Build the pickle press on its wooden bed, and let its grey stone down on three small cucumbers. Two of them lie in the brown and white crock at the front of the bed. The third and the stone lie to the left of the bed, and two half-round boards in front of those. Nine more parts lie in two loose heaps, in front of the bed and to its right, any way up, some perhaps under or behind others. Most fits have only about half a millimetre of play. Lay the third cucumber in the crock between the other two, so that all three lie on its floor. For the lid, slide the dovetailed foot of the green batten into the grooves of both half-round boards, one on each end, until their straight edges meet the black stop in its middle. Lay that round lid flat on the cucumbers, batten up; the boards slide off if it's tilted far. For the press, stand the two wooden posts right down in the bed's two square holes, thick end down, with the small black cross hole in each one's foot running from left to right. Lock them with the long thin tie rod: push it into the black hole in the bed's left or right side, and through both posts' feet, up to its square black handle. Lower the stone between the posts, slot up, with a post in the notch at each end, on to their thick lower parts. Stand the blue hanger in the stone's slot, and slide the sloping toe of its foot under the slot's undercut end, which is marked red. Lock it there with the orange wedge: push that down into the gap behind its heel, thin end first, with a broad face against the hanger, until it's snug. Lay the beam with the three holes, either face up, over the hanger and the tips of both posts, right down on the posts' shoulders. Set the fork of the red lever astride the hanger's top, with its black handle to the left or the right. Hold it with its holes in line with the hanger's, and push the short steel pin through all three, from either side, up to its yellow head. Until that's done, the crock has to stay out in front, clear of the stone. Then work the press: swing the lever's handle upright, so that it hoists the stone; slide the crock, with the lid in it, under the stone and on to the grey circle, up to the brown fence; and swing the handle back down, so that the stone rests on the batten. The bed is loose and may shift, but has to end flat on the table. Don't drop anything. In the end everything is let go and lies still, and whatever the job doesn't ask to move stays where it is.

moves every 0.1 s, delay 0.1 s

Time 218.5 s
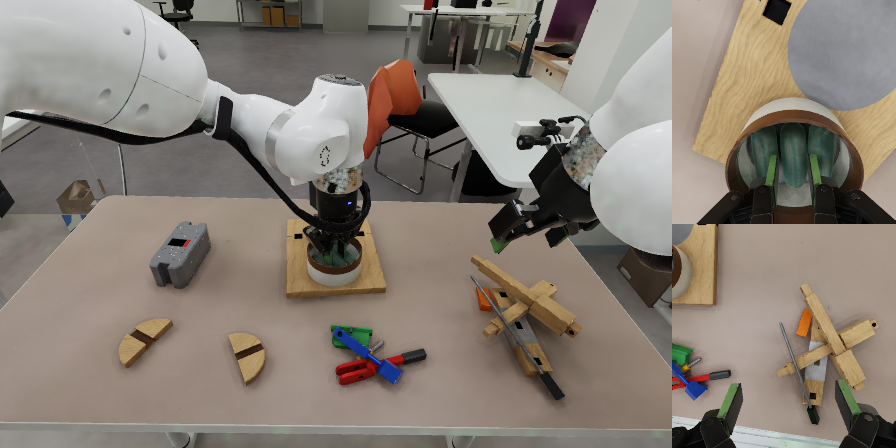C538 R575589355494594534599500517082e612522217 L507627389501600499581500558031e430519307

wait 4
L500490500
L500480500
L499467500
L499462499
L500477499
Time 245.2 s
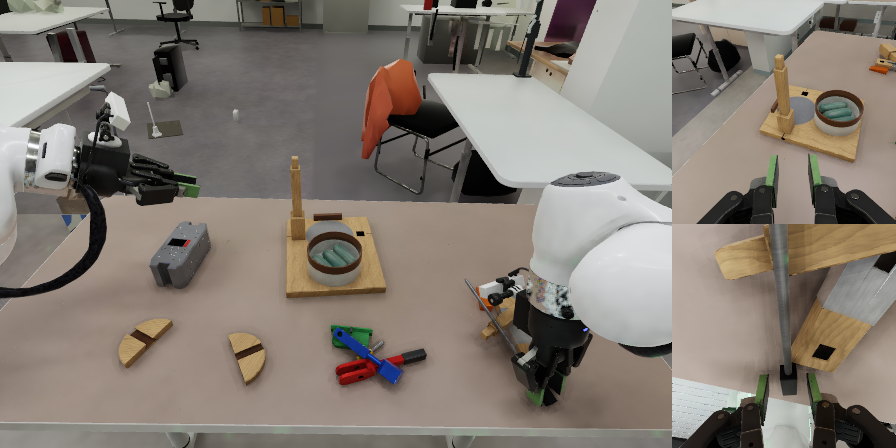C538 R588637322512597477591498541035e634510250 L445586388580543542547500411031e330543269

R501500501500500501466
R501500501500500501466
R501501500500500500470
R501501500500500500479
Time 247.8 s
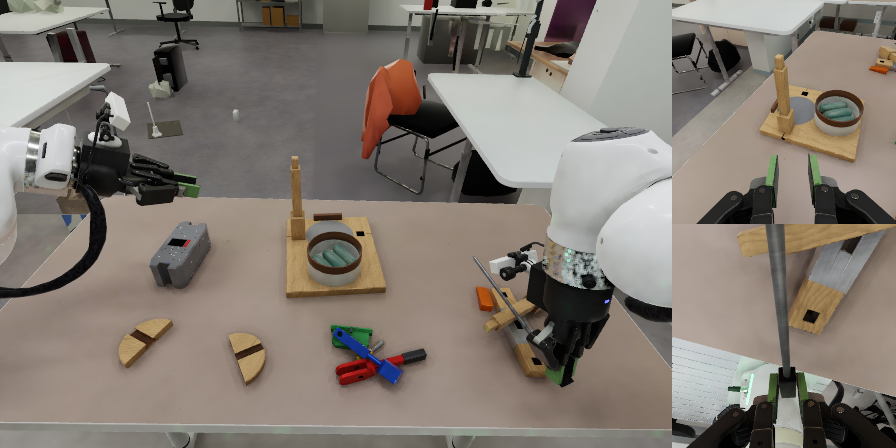C538 R588623322512597477591498541016e641516243 L445586388580543542547500411031e330543269

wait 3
R501494513499492498490
R501489525499484497490
R501486534498482496490
R501487532498482496490
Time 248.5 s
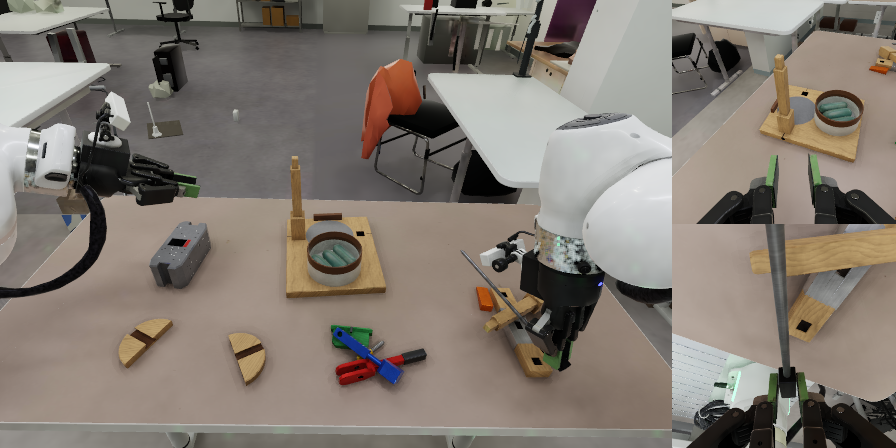C538 R589620329518596479584497555016e638513248 L445586388580543542547500411031e330543269

R503488530499482496490
R502488530499482496490
R502492531498482496490
R502495532498482496490
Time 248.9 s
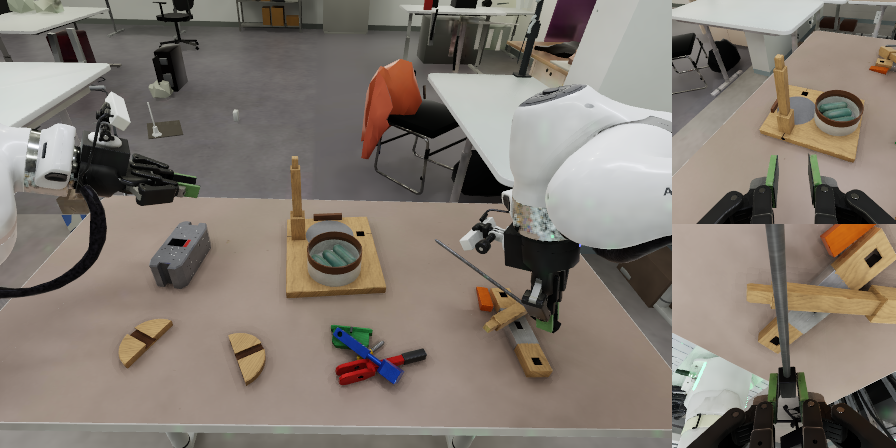C538 R590614343529594484563494578016e631508260 L445586388580543542547500411031e330543269

R502497532499482496490
R501498531499482496490
R501499531499482496490
R501499532499482496490
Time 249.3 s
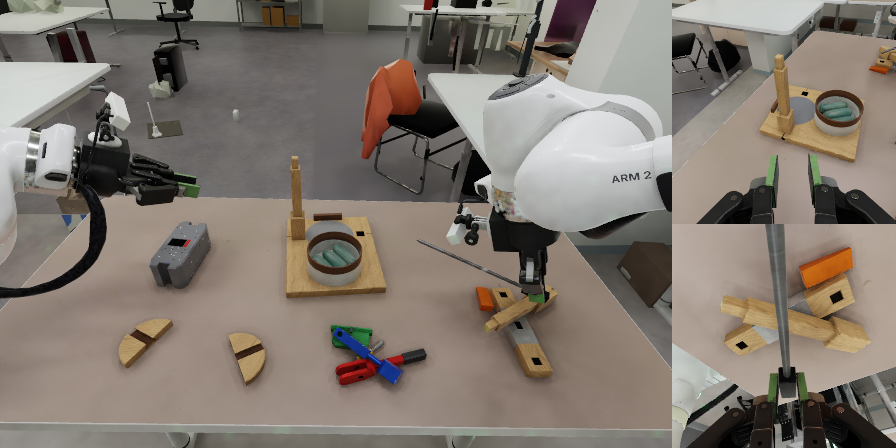C538 R590613354537592490542493590016e625505267 L445586388580543542547500411031e330543269

R501501532499482496490
R502502531499482496490
R501504531499482496490
R501504531499482497490
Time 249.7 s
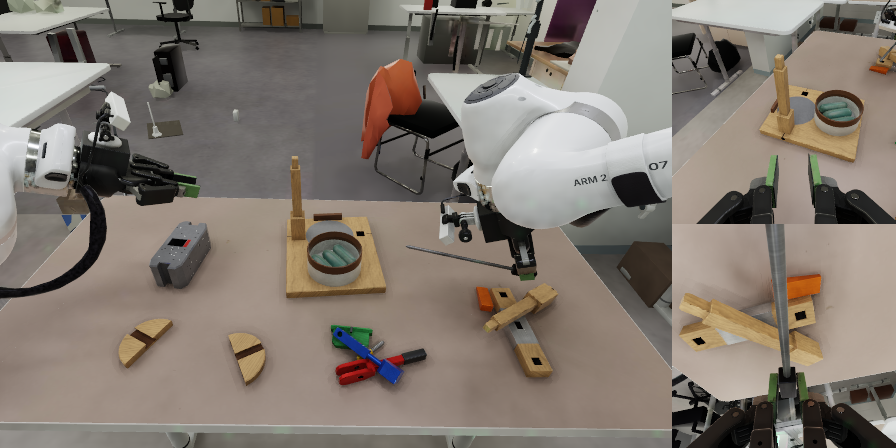C538 R591613368545590501512493599016e618504274 L445586388580543542547500411031e330543269

R501505532499482497490
R502506532499482496490e480499512
R501512532499482496490
R501517532499482496490
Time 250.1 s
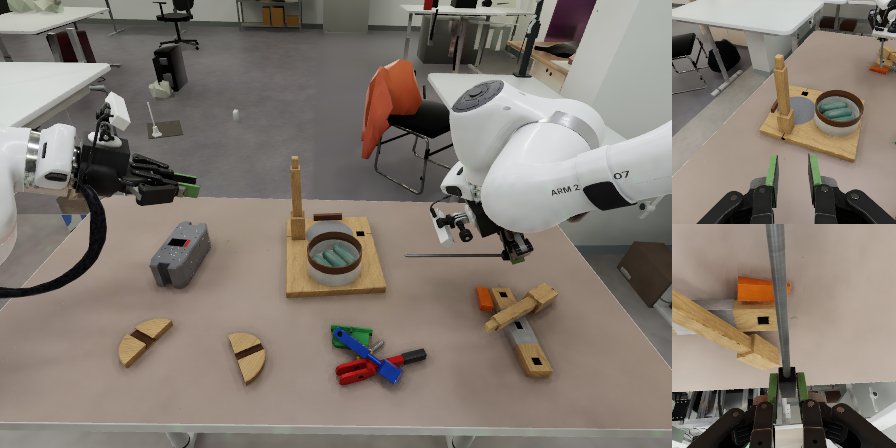C538 R591616381547587512485495599015e611504280 L445586388580543542547500411031e330543269

R501520532499482496490
R502520531499482496490
R501512519499489498490
R501513516499491499490
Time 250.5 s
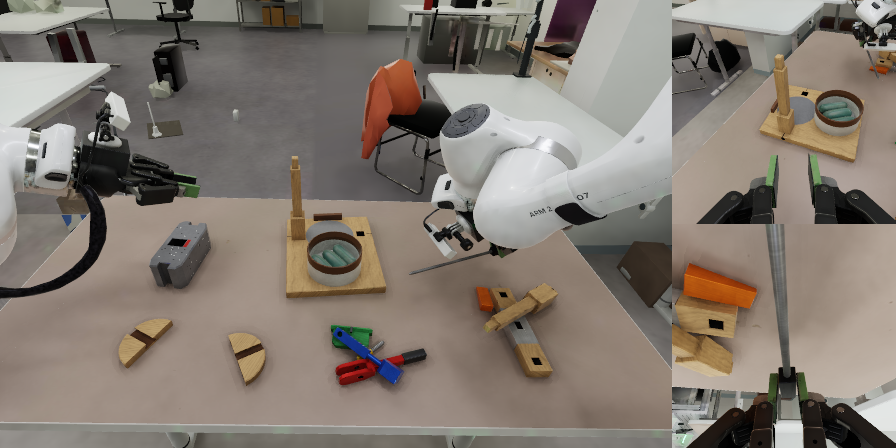C538 R592622392548585521464498593015e604504286 L445586388580543542547500411031e330543269

R500514518499488498490
R502516518500491498490
R502517510500496499490
R500513505500497500490
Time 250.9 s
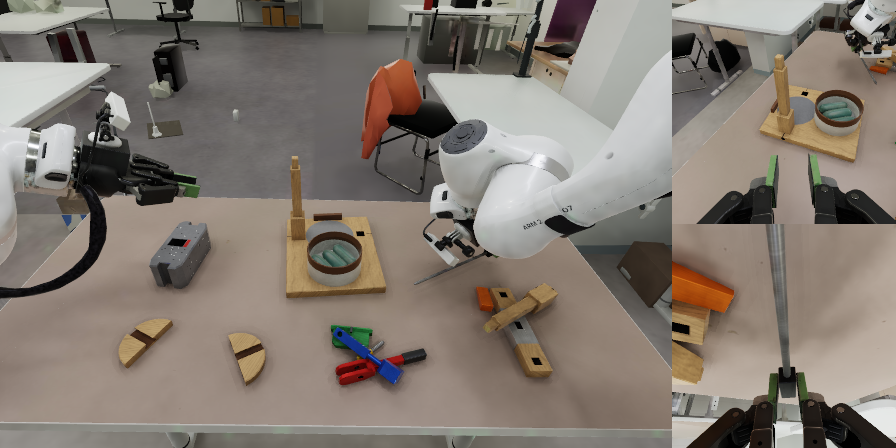C538 R592628397547585526453499588015e599506290 L445586388580543542547500411031e330543269

R501515503
R501514502
R500508502
R500507502
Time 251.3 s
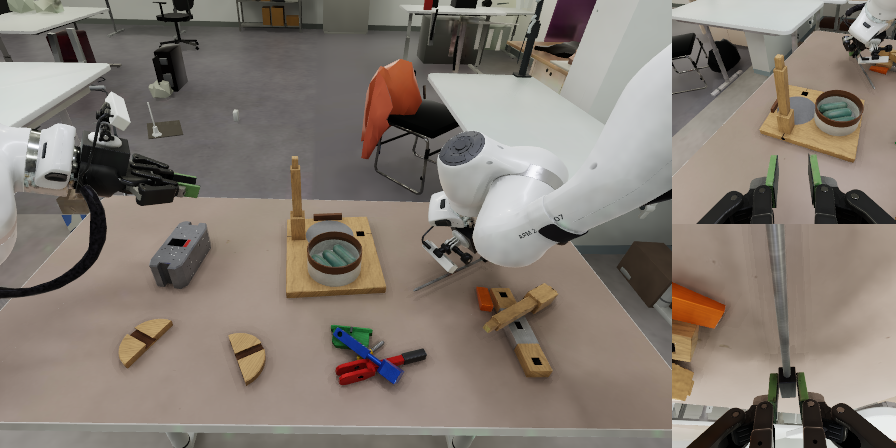C538 R592633398546585526451499587015e596507293 L445586388580543542547500411031e330543269

R501508502
R501510501
R501509501
R500508501
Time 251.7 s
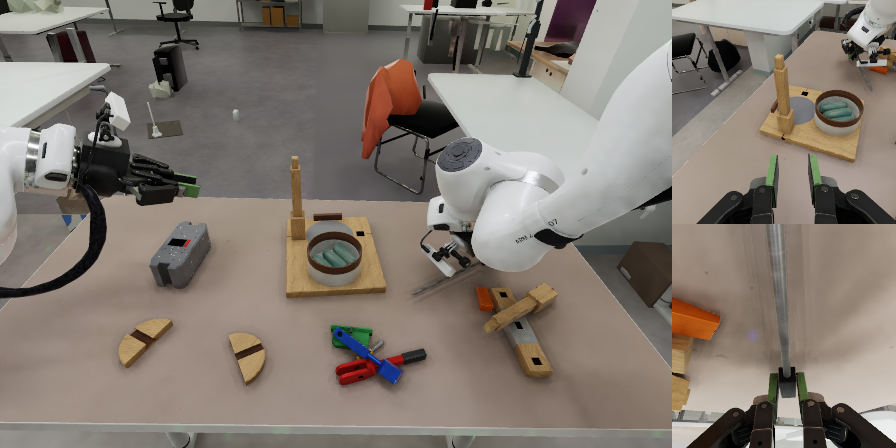C538 R592636399546585527451499587015e594507294 L445586388580543542547500411031e330543269

R501505501
R501503500
hold
hold
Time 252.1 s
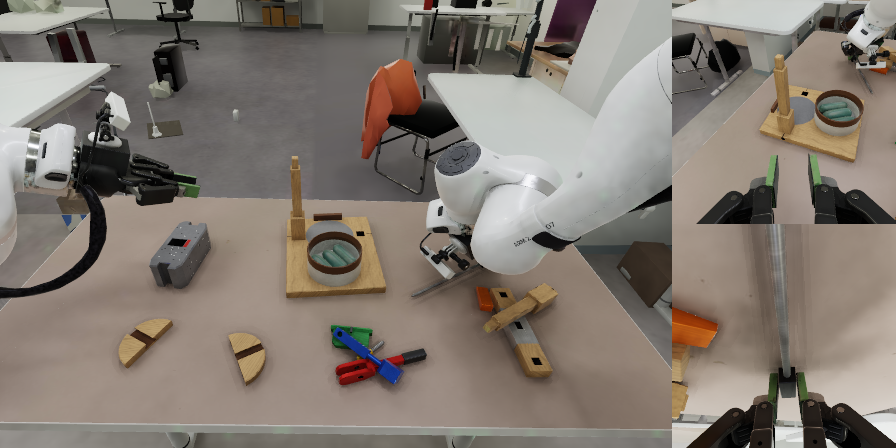C538 R592637399546585527451499587015e593508295 L445586388580543542547500411031e330543269

hold
R501501500499499499514
R500501500499499499514
R500501500500500500514
R500501500500500500505
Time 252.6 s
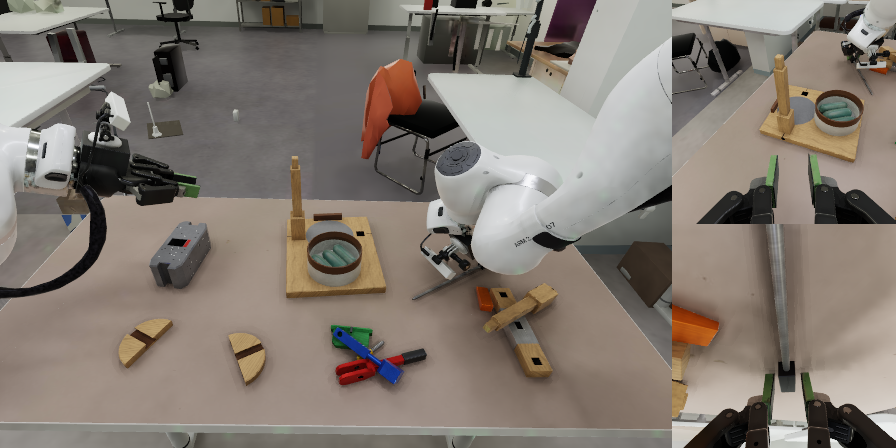C538 R592637399547584527451500587027e593508295 L445586388580543542547500411031e330543269

hold
hold
hold
hold
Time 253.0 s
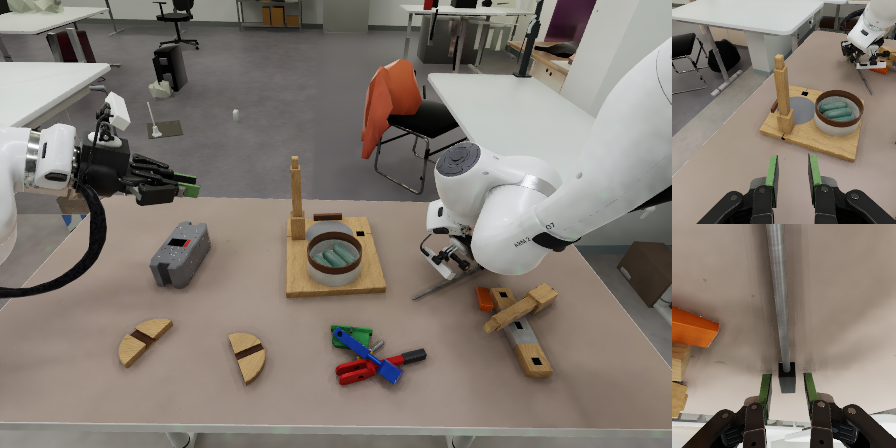C538 R592637399547584527451500587029e594507294 L445586388580543542547500411031e330543269

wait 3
R497489499
R494478497500501501500
R492468493
R492467492
R495481494
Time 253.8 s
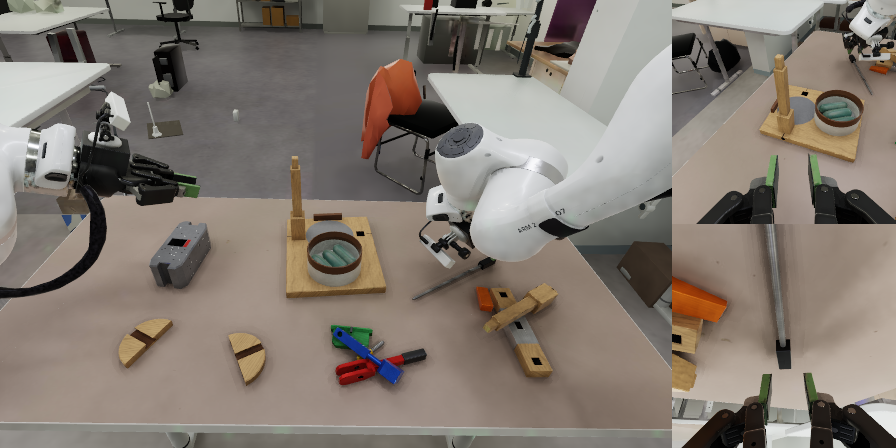C538 R590627398546585527451499587029e598506291 L445586388580543542547500411031e330543269

R499495497
R501503498
hold
hold
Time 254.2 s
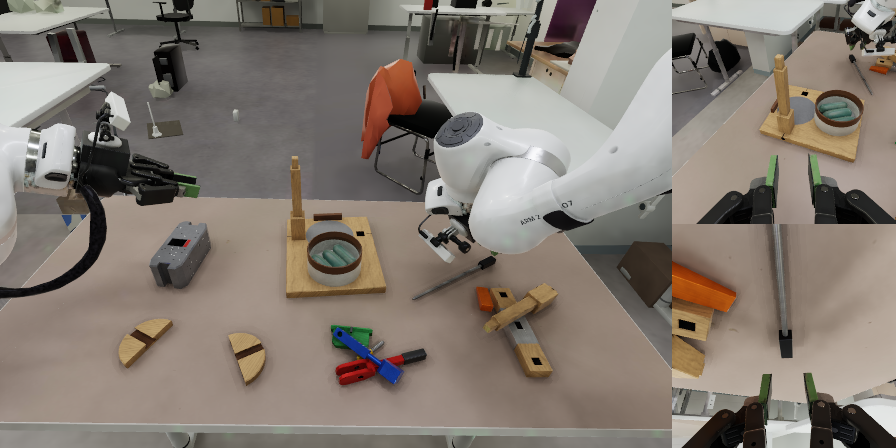C538 R589625397546585526451499587029e600505288 L445586388580543542547500411031e330543269

hold
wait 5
R507500487498499506521
R514499474495498513521
R514498476495498512517
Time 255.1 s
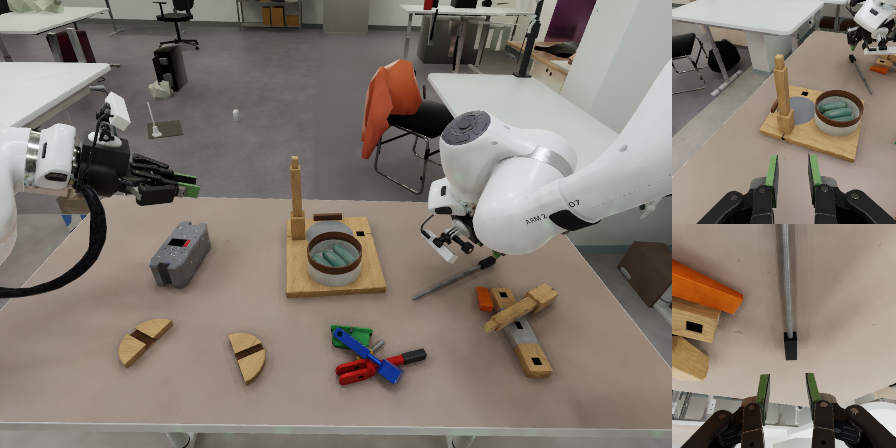C538 R591625392538589524451498587042e606505285 L445586388580543542547500411031e330543269

R513498478496498512509
R510501475495498513500
R511500478496498511500
R514497479496498510500
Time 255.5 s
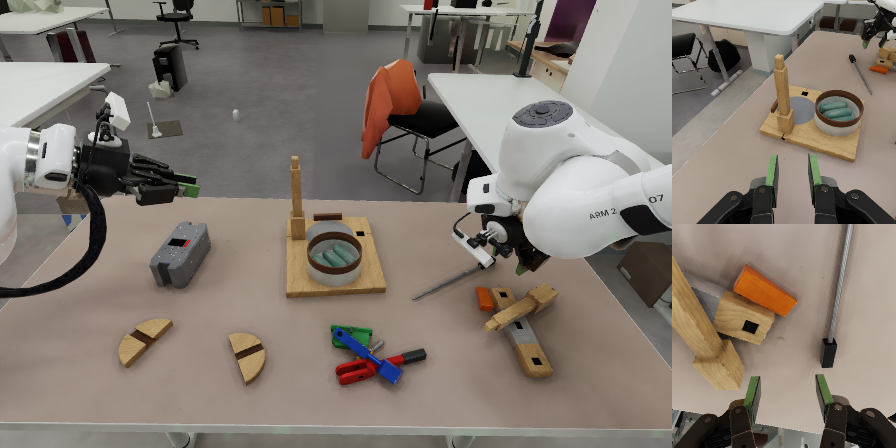C538 R596624383523595519449495586050e620504275 L445586388580543542547500411031e330543269

R509499480495498510500
R511499478495498511500
R509497488498499506500
R505500491498499504500
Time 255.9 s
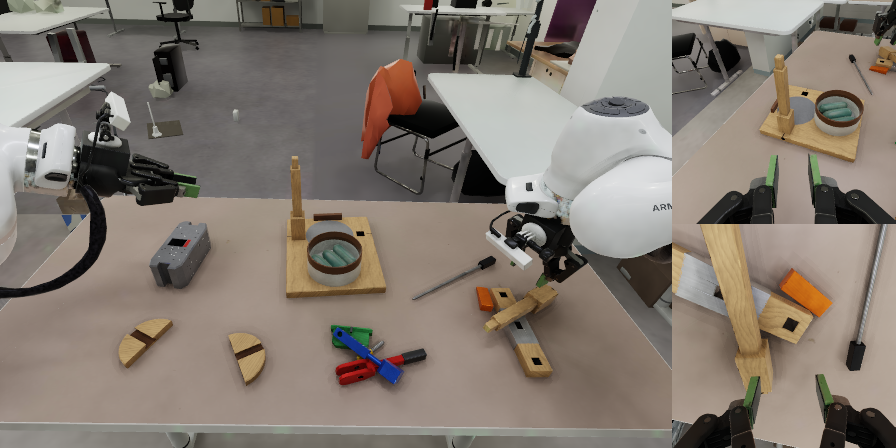C538 R600623374507599514448492585050e633508265 L445586388580543542547500411031e330543269

R504500492498499504500
R507499489498499506500
R507498490499499504500
R504499493498500503500
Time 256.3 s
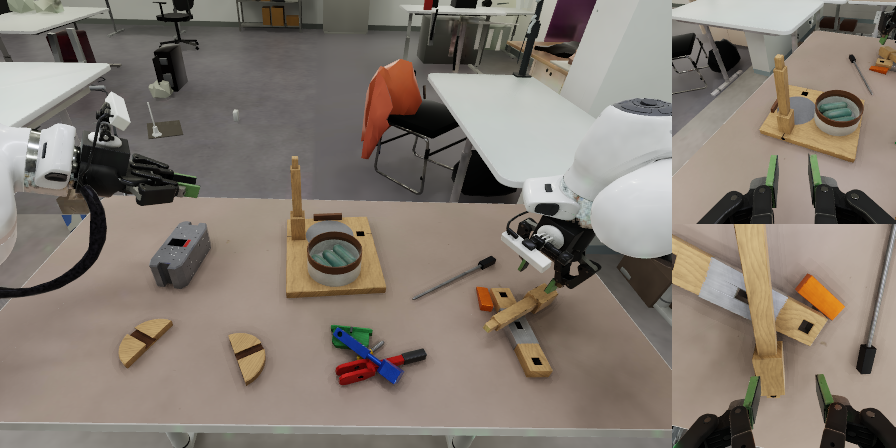C538 R602623370500599511447490584050e638510261 L445586388580543542547500411031e330543269

R504499495498500502500
R505499495499499503500
R505499494499499503500
R504499494499500503500
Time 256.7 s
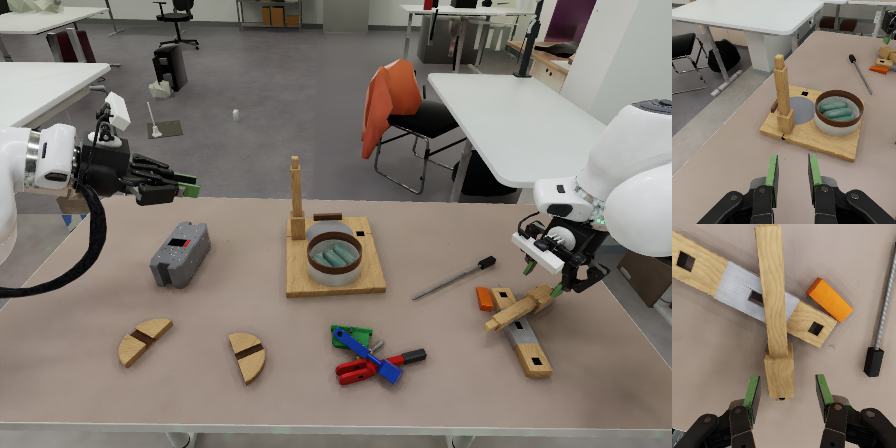C538 R603623368495599509447490584050e641512258 L445586388580543542547500411031e330543269

R502499498
R501499500
hold
hold
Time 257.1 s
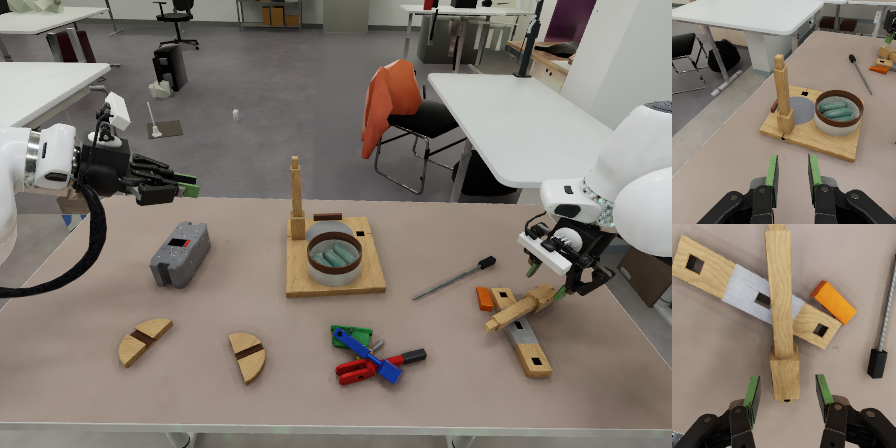C538 R603623367494599509447489584050e642513257 L445586388580543542547500411031e330543269

R502499501
R502499501
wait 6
R500510500
R499521500
R498527502
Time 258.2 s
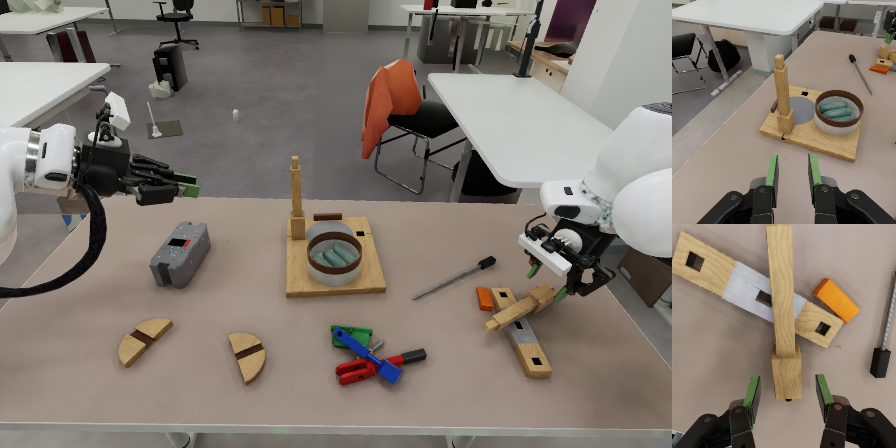C538 R604625367495600508447490584050e641512258 L445586388580543542547500411031e330543269

R497525503
R498518503
R499514501
R499507501
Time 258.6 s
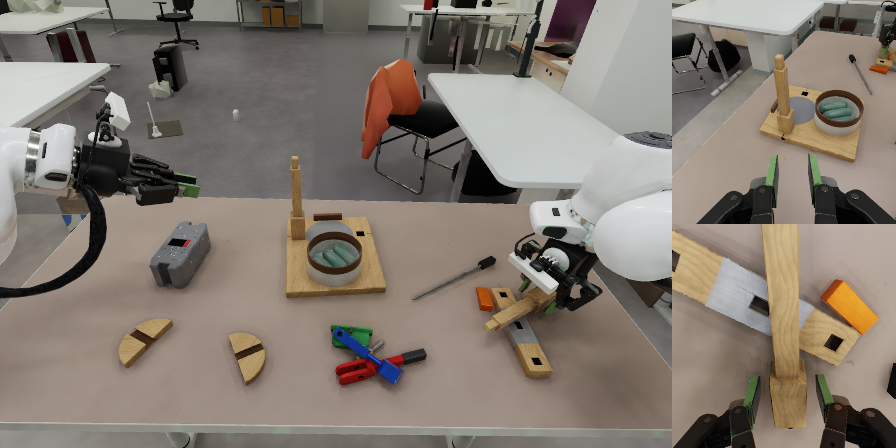C538 R603635367495600508447490584050e637509265 L445586388580543542547500411031e330543269

R499502501
R499500501500500500460
R499500500500500500460
R499500500500500500460
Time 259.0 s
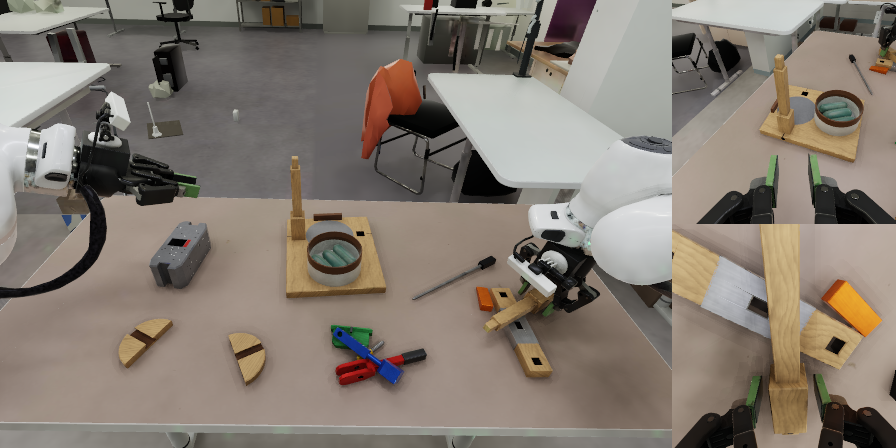C538 R603635367495599509447490584042e637509266 L445586388580543542547500411031e330543269

R499500500500500500463
R499500500500500500468
R499500500500500500468
R499500500500500500468
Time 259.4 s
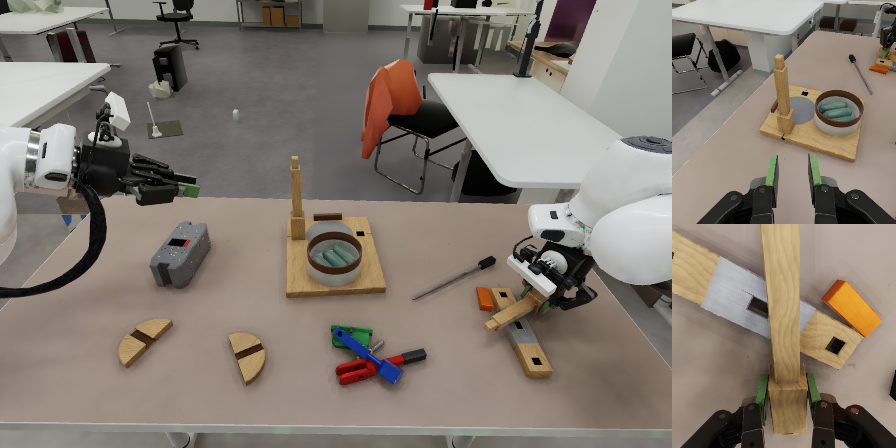C538 R603635368495599509447490584033e637510265 L445586388580543542547500411031e330543269

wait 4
R500492499
R500483499
R501474500
R503472500
R502483500
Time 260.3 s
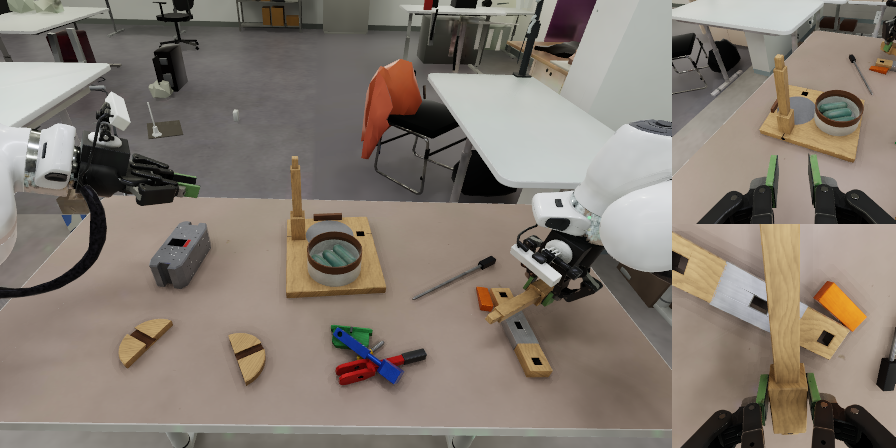C538 R603627368495599509447490584033e640511261 L445586388580543542547500411031e330543269

R501494500
hold
hold
hold
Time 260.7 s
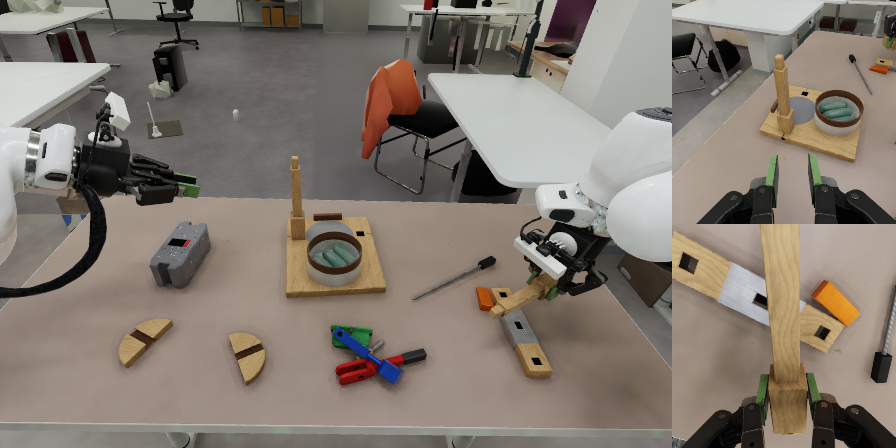C538 R603626367495600508447490584033e641512259 L445586388580543542547500411031e330543269

hold
hold
hold
hold
hold
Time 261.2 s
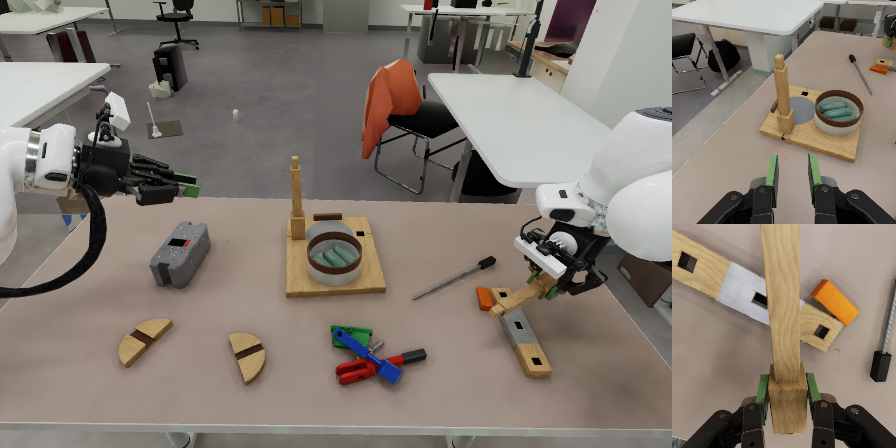C538 R603626368495599509447490584033e641512260 L445586388580543542547500411031e330543269

hold
R487499507498502506490
R474497515495503512490
R472497517494502512490
R473498517494502511490
R472498515494503513490
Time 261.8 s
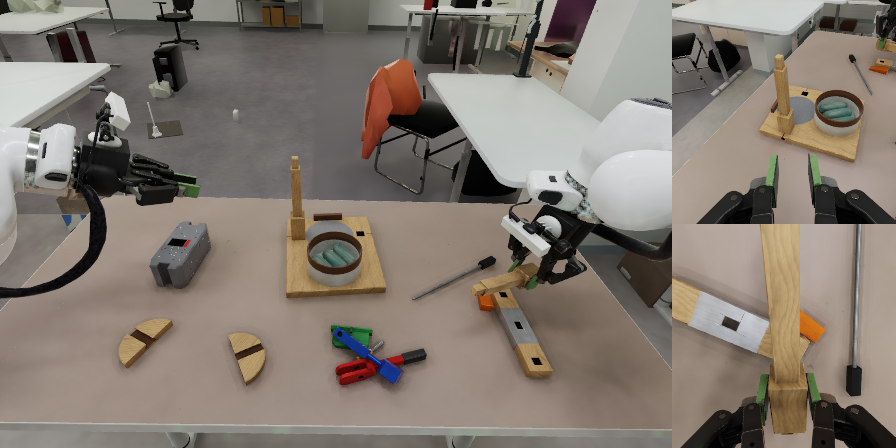C538 R592624374479598503453487587033e641511269 L445586388580543542547500411031e330543269

R475498515495502512490
R474498516495502511490
R471498515494503513490
R474498515495502512490
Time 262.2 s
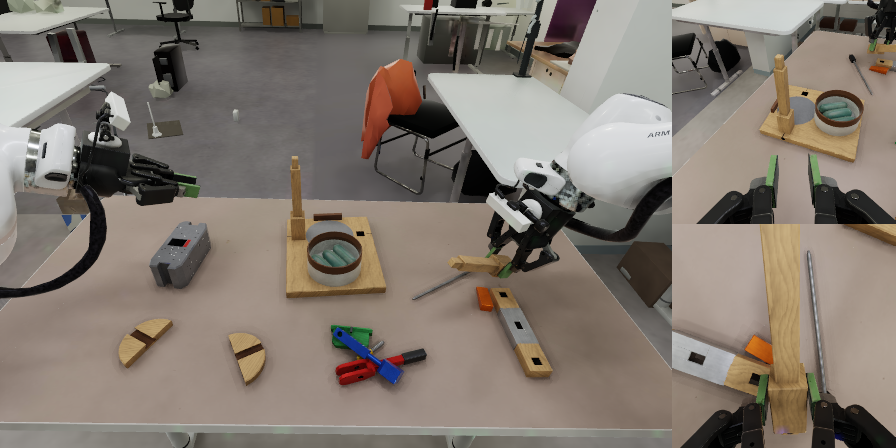C538 R581623380461592497460485590033e643513280 L445586388580543542547500411031e330543269

R475498516495502511490
R471498515494502513490
R472498515494502512490
R474499514494502512490e508514527
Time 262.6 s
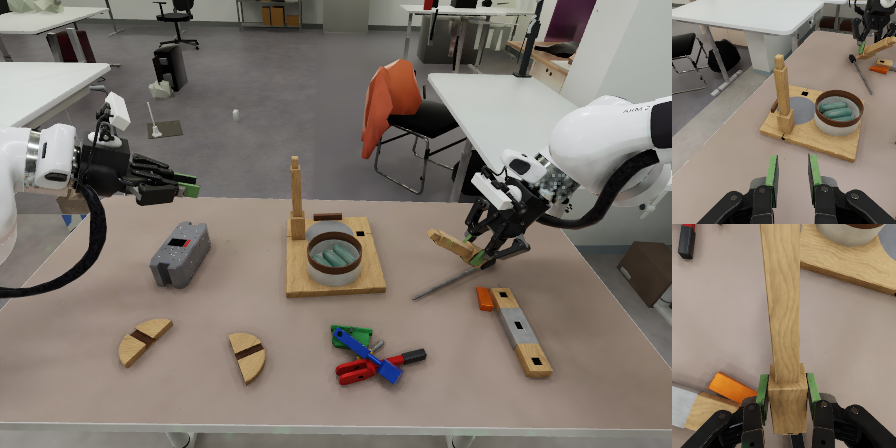C538 R570621387445584493466485593033e645517291 L445586388580543542547500411031e330543269

R472498515494503513490
R473498514495502512490
R474499515495502512490
R472498516494503513490
